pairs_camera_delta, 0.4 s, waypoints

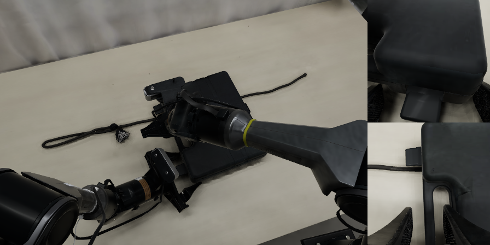R -24 -2 629, -15 2 99, 94 -32 15, 30. L 6 125 658, 72 -18 67, 55 74 -39, 88. Camera 656, 0 -47 -89

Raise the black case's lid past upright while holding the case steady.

R: grip=-1 | L: position x=+8 y=-8 z=-4 rotation rx=+2.2 ry=+0.9 rz=+0.7 grip=-11
